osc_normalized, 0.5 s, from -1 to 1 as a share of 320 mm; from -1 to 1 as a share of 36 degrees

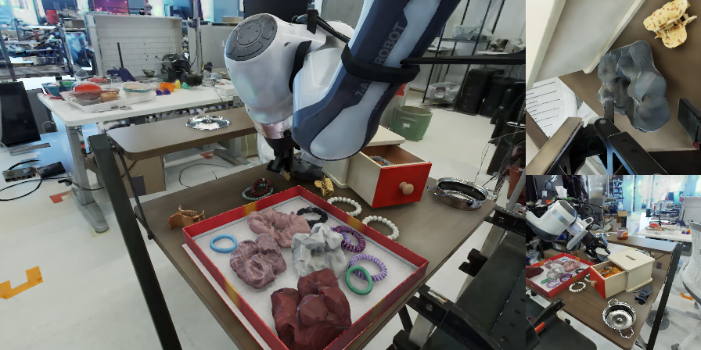R 712 -5 61, 31 -60 -74, -30 68 -67, 62. Camera 278 428 336, 69 -55 -46, -61 -79 4

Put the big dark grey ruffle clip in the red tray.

[0.004, -0.006, -0.009, 0.000, 0.000, 0.000, -0.41]
